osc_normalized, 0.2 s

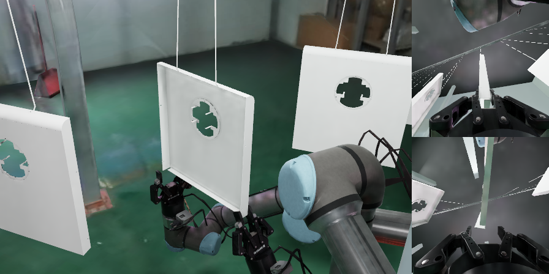R 846 -93 772, 2 4 100, -45 -89 5, 71. L 557 35 789, 48 -18 86, -36 -93 1, 31. Camera 264 882 1495, 37 -80 -48, -90 -43 0

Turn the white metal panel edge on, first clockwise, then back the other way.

[0.037, -0.148, -0.151, -0.186, 0.020, -0.189, -0.99, -0.016, -0.093, 0.000, 0.007, 0.039, 0.154, 0.30]
